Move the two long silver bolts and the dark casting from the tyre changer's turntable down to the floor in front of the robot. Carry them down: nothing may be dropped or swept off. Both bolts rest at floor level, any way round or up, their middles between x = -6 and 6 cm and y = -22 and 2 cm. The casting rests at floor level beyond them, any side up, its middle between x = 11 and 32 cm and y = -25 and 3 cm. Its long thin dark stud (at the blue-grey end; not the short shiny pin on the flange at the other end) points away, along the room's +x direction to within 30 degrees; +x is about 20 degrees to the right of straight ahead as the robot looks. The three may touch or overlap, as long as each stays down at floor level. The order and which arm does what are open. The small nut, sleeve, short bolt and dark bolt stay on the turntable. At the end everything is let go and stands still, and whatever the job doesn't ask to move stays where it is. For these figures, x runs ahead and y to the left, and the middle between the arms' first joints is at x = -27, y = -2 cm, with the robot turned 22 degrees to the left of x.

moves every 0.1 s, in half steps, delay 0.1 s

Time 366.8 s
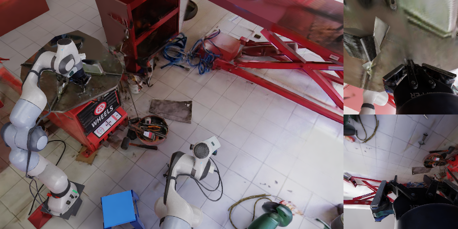C555 R544843427515587547404502527088e491804287 L365815518500600500597500526007e326776410

L504510497500500500494
L504510497
L504510497
L504510497
L504510497
L504510497
L504488497
L504466497
L516426487
L528390476
L566396442498494500494
L603418414498490500494
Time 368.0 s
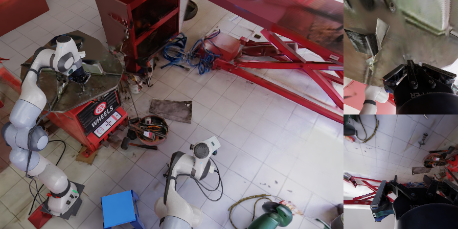C555 R544843427515587547404502527088e491804287 L367808516500600501597500525007e327776411

L633462390498488500494
L643494376496488499494
L635520369496488499494
L622536362496486499494
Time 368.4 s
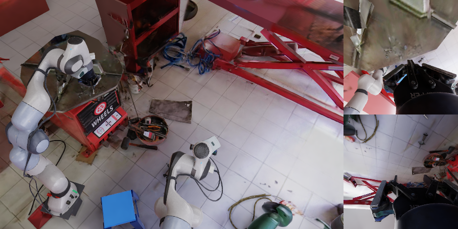C555 R544843427515587547404502527088e491804287 L387803503499600501596501528007e329776410

L614552363497486496494
L610564366499486494494
L605582371499486494494
L600594374498486492494
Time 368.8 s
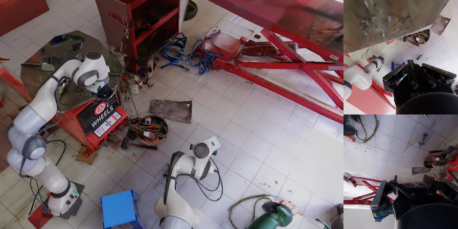C555 R544843427515587547404502527088e491804287 L407812485497600500594503533007e330776405

L592608380496486493494
L587616385496486493494
L579626393496486493494
L572632400496488493494
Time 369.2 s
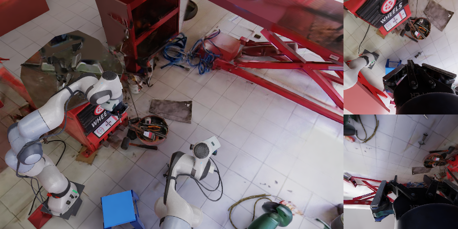C555 R544843427515587547404502527088e491804287 L424830470497600501593503537007e330776401

L567638407496488493494
L564640412496486493494
L565642416495486495494
L570644419495486495494
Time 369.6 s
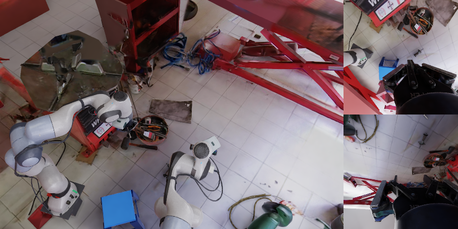C555 R544843427515587547404502527088e491804287 L435852458498600502592501540007e331776400

L574646422493486495494
L579648423493486495494
L579648425493486497494
L579648427495486497494
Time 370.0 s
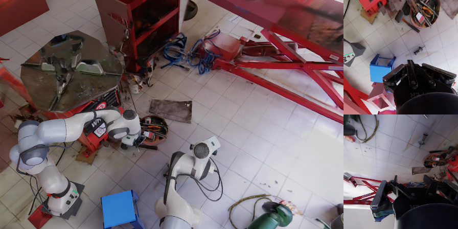C555 R544843427515587547404502527088e491804287 L446876446499600501590500543007e339777403

L577648434496486499494
L574650441498486500494
L570654450500488500494
L568658454500488500494
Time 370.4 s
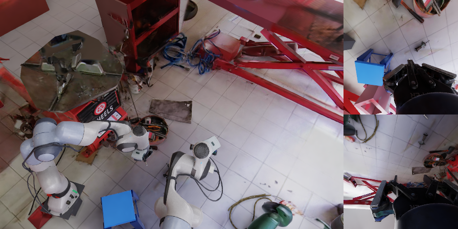C555 R544843427515587547404502527088e491804287 L456900435499600499589501546007e352782410

L565662459500488498494
L564662463500488498494
L562666472500490498494
L559668480500490500494
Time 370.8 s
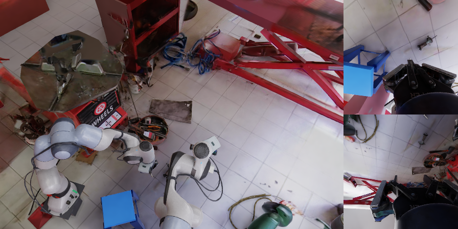C555 R544843427515587547404502527088e491804287 L463927427500600499588501548007e368791416

L555672487500490500494
L551674492502490500494
L545664499502490498494
L539654502502492498494
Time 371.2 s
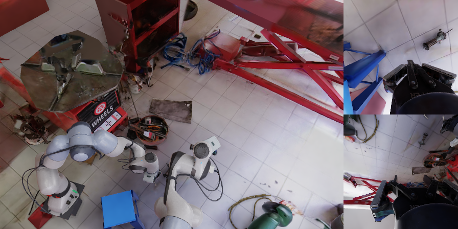C555 R544843427515587547404502527088e491804287 L467954422499600498587502549007e384806420

L534626508502492498494
L533602512502492498494
L531574514504492497494
L529556515503492495494
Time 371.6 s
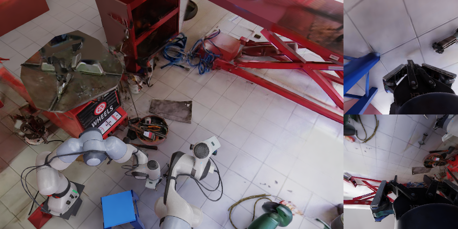C555 R544843427515587547404502527088e491804287 L468975421498600498587503550007e394821421

L527540513503492495494
L525532511503492495494
L525524511502492498494
L523518512502492498494
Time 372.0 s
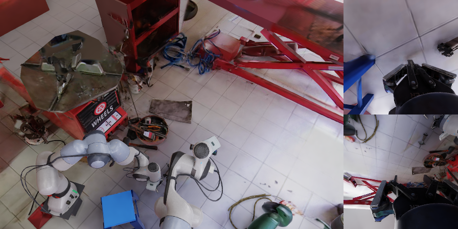C555 R544843427515587547404502527088e491804287 L468983421499600498587502550007e397828421

L523512512502492498494
L521510512502492498494
L521506512504494497494
L521506512504494497494
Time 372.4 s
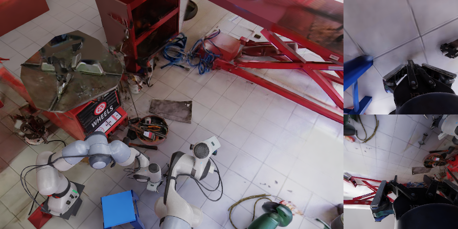C555 R544843427515587547404502527088e491804287 L469986421498600498587503550007e398831421

L520504510503494495494
L520504510501492496494
L520502510501492496494
L518498511502492498494
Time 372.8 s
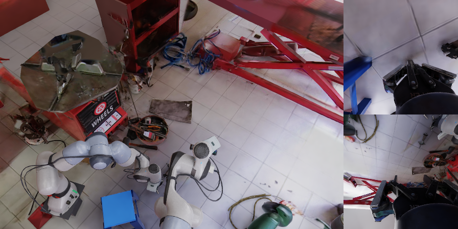C555 R544843427515587547404502527088e491804287 L469988421499600498587502549007e399832421

L519496513502492498494
L519494513502492498494
L518494511502492498494
L518494511502492498494
L518494511502492498494
L516494511502492498494
L516494511502492498494
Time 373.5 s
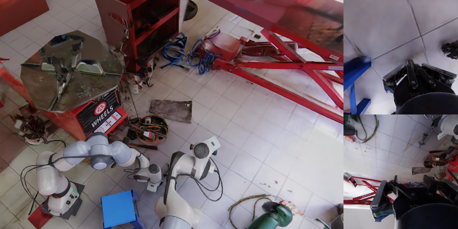C555 R544843427515587547404502527088e491804287 L469988422499600498587502550007e399833421

L514494509502494498494
L512496508
L509496506
L509496506
L509496506
L509496506
L509496506
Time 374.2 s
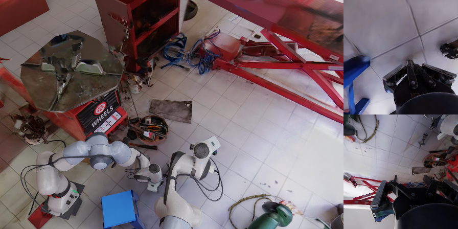C555 R544843427515587547404502527088e491804287 L470988422499600498586501551007e399833421

L509496506
L507498505
L503500504
hold
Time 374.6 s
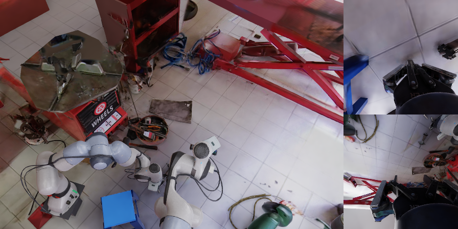C555 R544843427515587547404502527088e491804287 L471988423500600499585501552007e399833421

hold
L500500502500498500530
L500498502500500500530
L500496502500500500530
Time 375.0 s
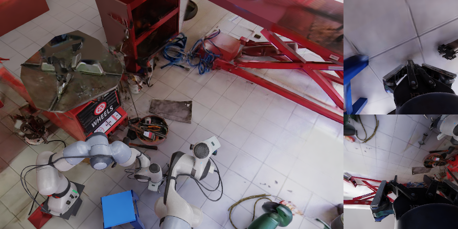C555 R544843427515587547404502527088e491804287 L471988423500600499585501552013e399833421

L500494500500500500518
L500470500500500500505
L500446500
L498400500
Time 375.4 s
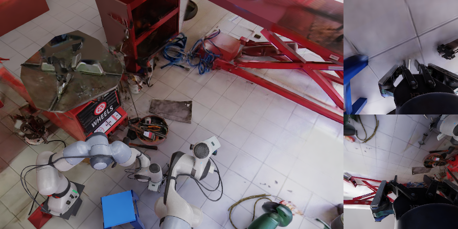C555 R544843427515587547404502527088e491804287 L472987423500600499585500552037e399832421

L494360499
L481340496
L468334494497498507500
L460356492497498507500
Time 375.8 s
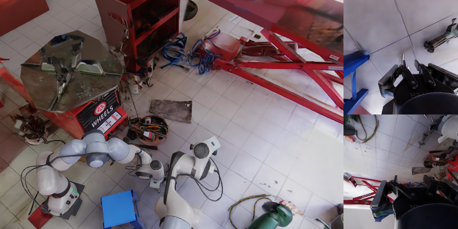C555 R544843427515587547404502527088e491804287 L476972424503600501585497552037e395824421

L457380490495498507500
L456424486495498505500
L460458485493498505500
L464480483493498505500
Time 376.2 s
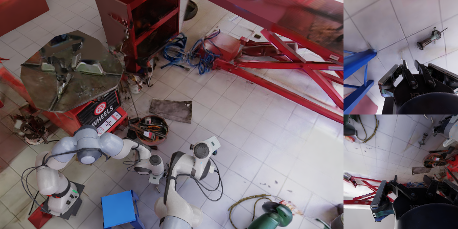C555 R544843427515587547404502527088e491804287 L476956425502600502586497552037e389812420

L466490484493498505500
L470488483493498505500
L475486485493498504500
L477486486493498504500
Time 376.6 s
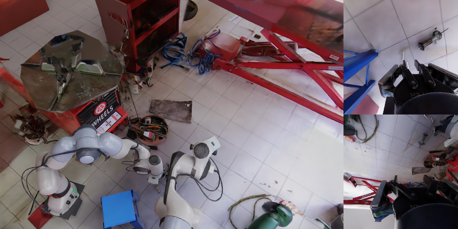C555 R544843427515587547404502527088e491804287 L474956425501600502586498552037e388811420

L477486486493498504500
L477486486493498504500
L477486486493498504500
L477486486493498504500
L477486488495498503500
L482486493
L487488496
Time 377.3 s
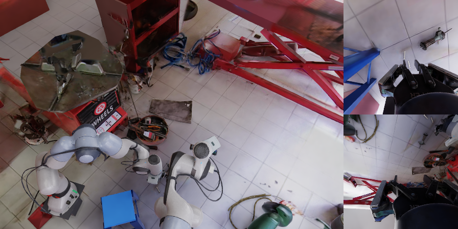C555 R544843427515587547404502527088e491804287 L473956423501600500584500554037e388810420

L493490497
L496494499
L496496499
L496496499
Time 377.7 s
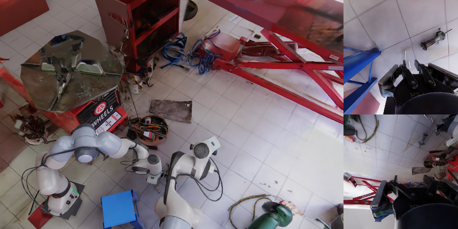C555 R544843427515587547404502527088e491804287 L472955423500600500584500554037e387809420

L496496499
L498496500
L498496500
L498496500
L498496500
L498496500
hold
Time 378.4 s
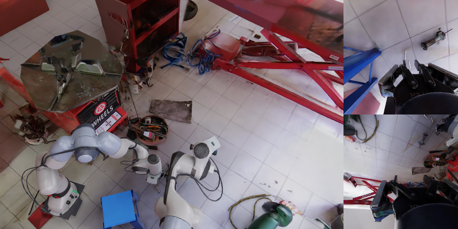C555 R544843427515587547404502527088e491804287 L472955423500600499585500553037e387809420

hold
hold
hold
hold
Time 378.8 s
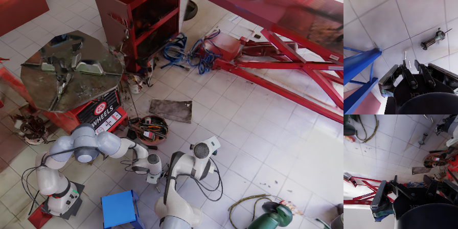C555 R544843427515587547404502527088e491804287 L471954423500600499585500553037e386809420

hold
hold
hold
hold
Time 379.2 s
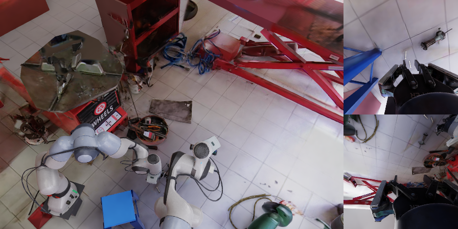C555 R544843427515587547404502527088e491804287 L471954423500600499585500553037e386809420

hold
hold
hold
hold
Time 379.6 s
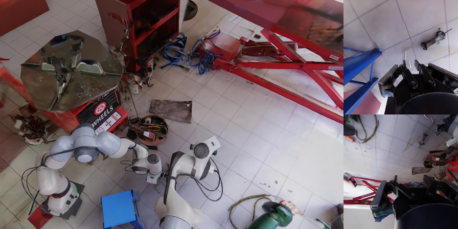C555 R544843427515587547404502527088e491804287 L471954423500600499585500553037e386809420

hold
hold
hold
hold
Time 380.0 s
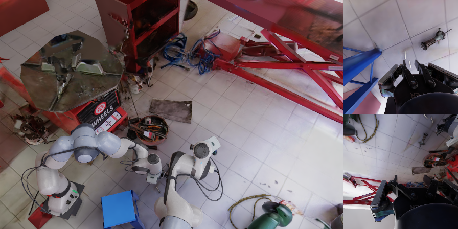C555 R544843427515587547404502527088e491804287 L471954423500600499585500553037e386809420

done
